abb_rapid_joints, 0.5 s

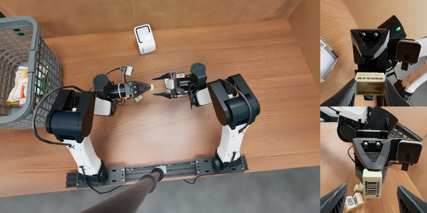R joints 13 118 44 66 -77 -37, 335 -9 146, 1 100 -1, 88 -1 48, 57. L joints -10 119 42 75 78 -60, 333 19 149, 3 -100 1, -48 0 88, 31. Camera 20 -10 824, 32 -2 -95, -9 -100 -1
T_ROB_R: MoveAbsJ [12.5,118.5,43.7,66.3,-77.2,-36.7], vmax, fine, tool0;
T_ROB_R: g_MoveTo 57.1;
T_ROB_L: MoveAbsJ [-10.1,119.0,41.7,75.4,77.7,-59.8], vmax, fine, tool0;
T_ROB_L: g_MoveTo 30.7;

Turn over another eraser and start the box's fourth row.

T_ROB_R: MoveAbsJ [12.7,117.8,43.7,65.9,-77.3,-36.7], vmax, fine, tool0;
T_ROB_R: g_MoveTo 57.8;
T_ROB_L: g_MoveTo 24.2;
